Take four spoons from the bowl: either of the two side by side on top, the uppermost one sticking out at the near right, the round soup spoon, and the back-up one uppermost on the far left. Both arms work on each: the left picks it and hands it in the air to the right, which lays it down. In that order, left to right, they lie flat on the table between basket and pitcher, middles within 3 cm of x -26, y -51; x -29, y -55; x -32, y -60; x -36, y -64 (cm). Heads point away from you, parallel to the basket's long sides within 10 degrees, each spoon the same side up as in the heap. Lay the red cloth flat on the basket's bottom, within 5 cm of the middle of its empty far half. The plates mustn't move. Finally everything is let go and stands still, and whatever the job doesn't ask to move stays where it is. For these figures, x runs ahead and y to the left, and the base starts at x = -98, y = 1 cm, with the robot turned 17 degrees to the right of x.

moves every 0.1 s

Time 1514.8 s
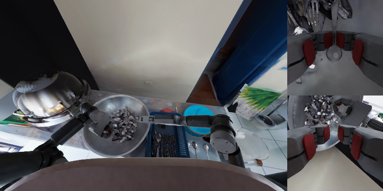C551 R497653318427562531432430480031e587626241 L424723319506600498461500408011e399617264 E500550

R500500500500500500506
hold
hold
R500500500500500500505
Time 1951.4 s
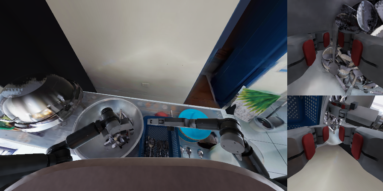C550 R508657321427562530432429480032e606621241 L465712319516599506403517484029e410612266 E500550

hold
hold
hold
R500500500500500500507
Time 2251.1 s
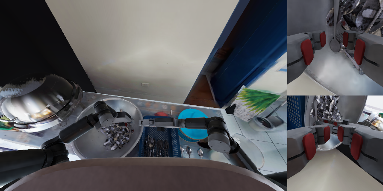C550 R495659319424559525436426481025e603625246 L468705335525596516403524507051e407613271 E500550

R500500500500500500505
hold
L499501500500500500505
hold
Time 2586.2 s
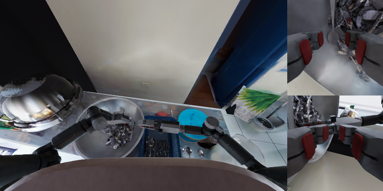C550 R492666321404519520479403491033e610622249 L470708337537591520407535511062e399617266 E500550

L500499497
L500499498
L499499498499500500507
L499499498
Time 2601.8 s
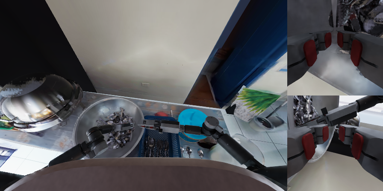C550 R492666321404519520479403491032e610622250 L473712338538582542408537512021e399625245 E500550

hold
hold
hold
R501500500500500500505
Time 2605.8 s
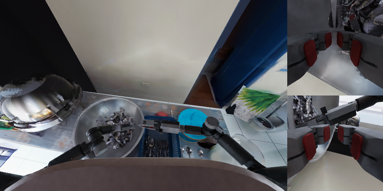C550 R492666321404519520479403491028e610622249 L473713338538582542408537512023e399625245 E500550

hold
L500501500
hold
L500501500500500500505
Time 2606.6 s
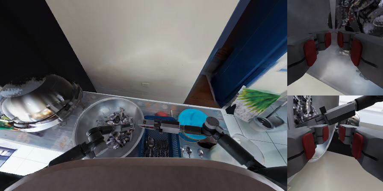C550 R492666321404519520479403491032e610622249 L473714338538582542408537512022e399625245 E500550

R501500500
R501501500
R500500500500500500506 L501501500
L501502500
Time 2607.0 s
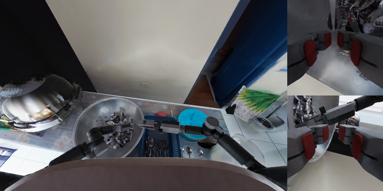C550 R492666321404518520479403491028e610622249 L473714338538582542408537512021e399625245 E500550

hold
R500501501500500500505 L500501500
L500502500
hold
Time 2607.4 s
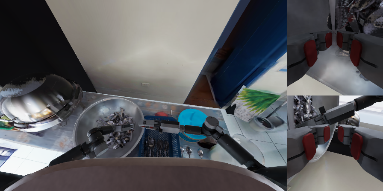C550 R492666321404519520479403491029e610622249 L473715338538582542408537512020e399625245 E500550

hold
L500502500
hold
L501501500
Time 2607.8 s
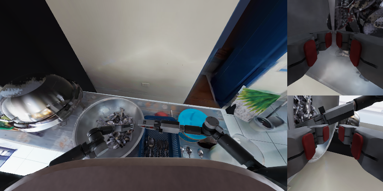C550 R492666321404519520479403491030e610622250 L473715338538582542408537512020e399625245 E500550

L500502500
hold
L500502500
R500499500500500500506
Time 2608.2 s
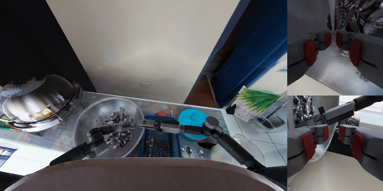C550 R492666321404519520479403491032e610622250 L474715338539582543408537512021e399625245 E500550

L500500500
hold
R500501500500500500505
hold
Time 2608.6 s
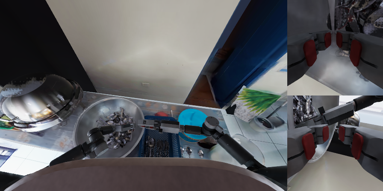C550 R492666321404519520479403491032e610622250 L474715338539582543408537512022e399625245 E500550

hold
R500500500500500500505
L500500500
L500499501
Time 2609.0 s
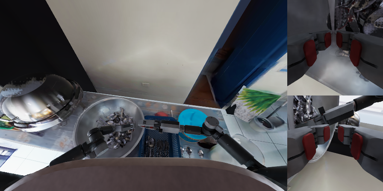C550 R492666321404519520479403491028e610622250 L474715338539582543408537512022e399625245 E500550

hold
R500500500500500500505 L500500501
L500500502
L500500502
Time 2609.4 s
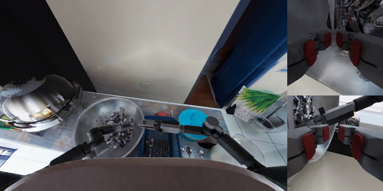C550 R492666321404519520479403491031e610622250 L473715339538582543408537512022e399625245 E500550

hold
L500500502
L500500500
L500500500
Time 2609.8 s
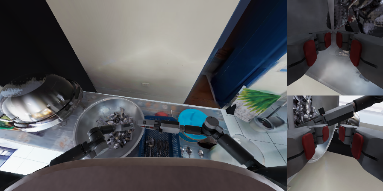C550 R492666321404519520479403491031e610622250 L473715339538582543408537512022e399625245 E500550

hold
L500499500
R500500500500500500506
hold
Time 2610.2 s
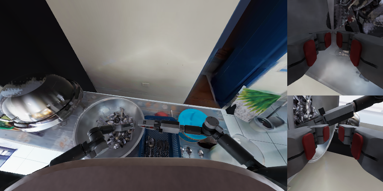C550 R492666321404519520479403491030e610622250 L473715339538582543408537512022e399625245 E500550

hold
R501500500500500500507
hold
hold
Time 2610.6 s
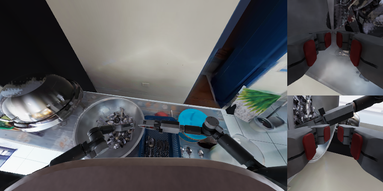C550 R492666321404519520479403491029e610622250 L473715339538582543408537512022e399625245 E500550

R500500500500500500505
hold
hold
R500500500500500500505
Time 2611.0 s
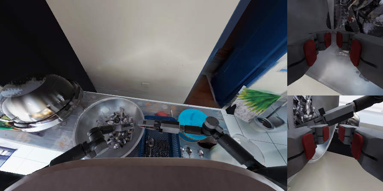C550 R492666321404519520479403491032e610622250 L473715339538582543408537512022e399625245 E500550

hold
hold
hold
R500500500500500500505
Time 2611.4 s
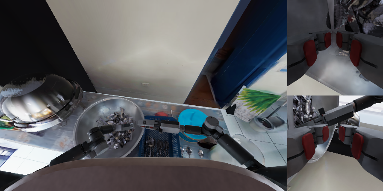C550 R492666321404519520479403491030e610622250 L473715339538582543408537512022e399625245 E500550

hold
hold
R500501500500500500505
hold
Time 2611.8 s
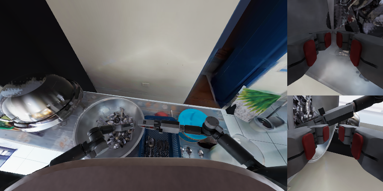C550 R492666321404519520479403491027e610622250 L473715339538582543408537512022e399625245 E500550

hold
R500500500500500500506
hold
hold
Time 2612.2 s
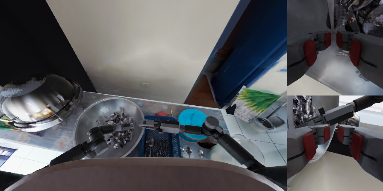C550 R492666321404519520479403491028e610622250 L473715339538582543408537512022e399625245 E500550

R500500500500500500505
hold
hold
R500500500500500500505
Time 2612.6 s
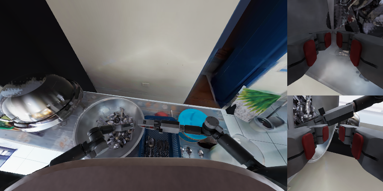C550 R492666321404519520479403491033e610622250 L473715339538582543408537512022e399625245 E500550

hold
hold
hold
hold
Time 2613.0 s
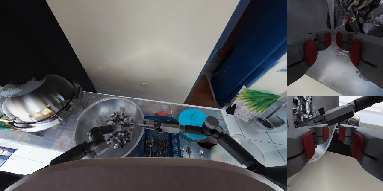C550 R492666321404519520479403491033e610622250 L473715339538582543408537512022e399625245 E500550

hold
hold
hold
hold
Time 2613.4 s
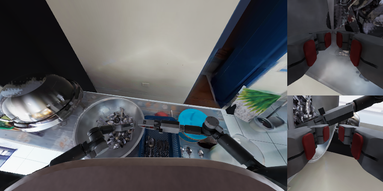C550 R492666321404519520479403491028e610622250 L473715339538582543408537512022e399625245 E500550

hold
R500500500500500500506
hold
hold
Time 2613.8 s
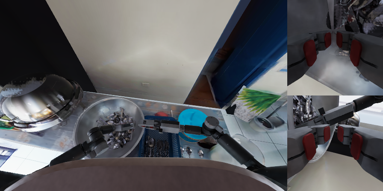C550 R492666321404519520479403491028e610622250 L473715339538582543408537512022e399625245 E500550

R500500500500500500507
hold
hold
R500500500500500500506
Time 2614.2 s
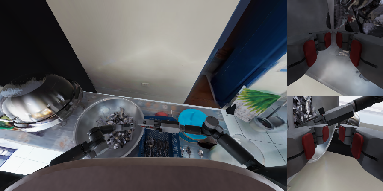C550 R492666321404519520479403491033e610622250 L473715339538582543408537512022e399625245 E500550

hold
hold
R500500500500500500506
hold
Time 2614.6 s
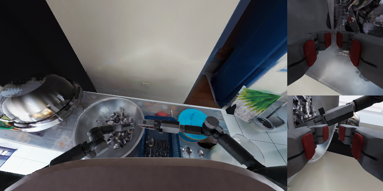C550 R492666321404519520479403491033e610622250 L473715339538582543408537512022e399625245 E500550

hold
hold
hold
hold
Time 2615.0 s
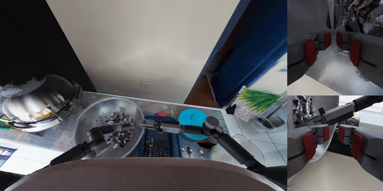C550 R492666321404519520479403491027e610622250 L473715339538582543408537512022e399625245 E500550

hold
R501501500500500500505
L500501501
hold
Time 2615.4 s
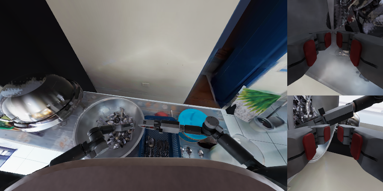C550 R492666321404519520479403491028e610622250 L473715339538582543408537512022e399625245 E500550

L500500502
L500500502
L500501502
L501501502
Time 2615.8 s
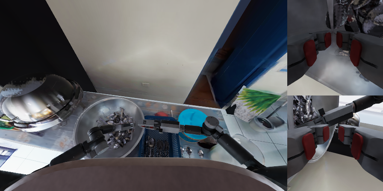C550 R492666321404519520479403491029e610622250 L473715339538582543408537512021e399625246 E500550

L501500503
L500500503
L500501502
R500500500500500500505 L500501502
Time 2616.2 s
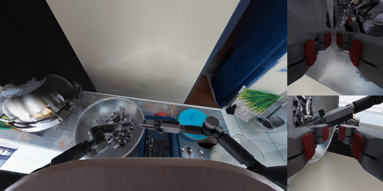C550 R492666321404519520479403491032e610622250 L473715340538582543408537512021e400624247 E500550

hold
hold
R500500500500501500505
hold
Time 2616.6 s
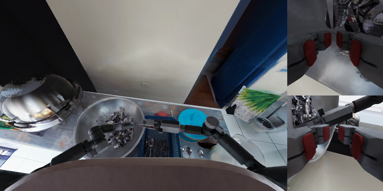C550 R492665322404518520479403490027e610622249 L474715341538582543408537512021e400624247 E500550

hold
R500500500500500500506
hold
hold
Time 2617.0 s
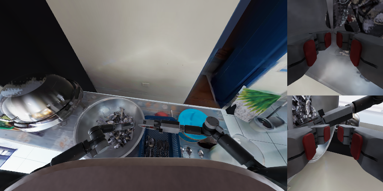C550 R492666321404518520479403491025e610622249 L474715341538582543408537512021e400624247 E500550

R500500500500500500507
hold
hold
R500500500500500500505
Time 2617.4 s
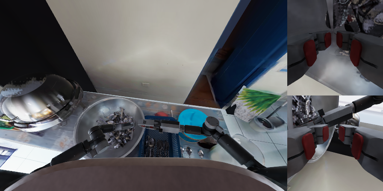C550 R492666322404518520479403491032e610622249 L474715341538582543408537512021e400624247 E500550

hold
hold
hold
hold
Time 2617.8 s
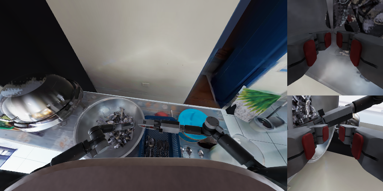C550 R492666322404518520479403491033e610622249 L474715341538582543408537512021e400624247 E500550

hold
hold
R500500500500500500506
hold
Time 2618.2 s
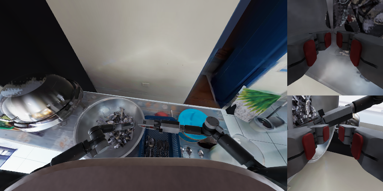C550 R492666322404518520479403491027e610622249 L474715341538582543408537512021e400624247 E500550

hold
R500500500500500500507
hold
hold
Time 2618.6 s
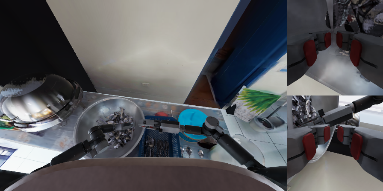C550 R492666321404518520479403491029e610622249 L474715341538582543408537512021e400624247 E500550

R500501500500500500507
hold
hold
R500500500500500500505
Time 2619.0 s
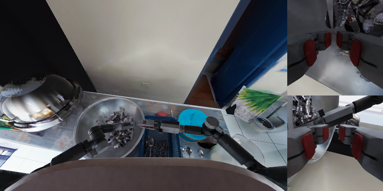C550 R492666321404519520479403491032e610622249 L474715341538582543408537512021e400624247 E500550

hold
hold
hold
hold
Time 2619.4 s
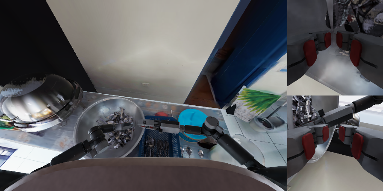C550 R492666321404518520479403491033e610622249 L474715341538582543408537512021e400624247 E500550

hold
hold
R501500500500500500505
hold
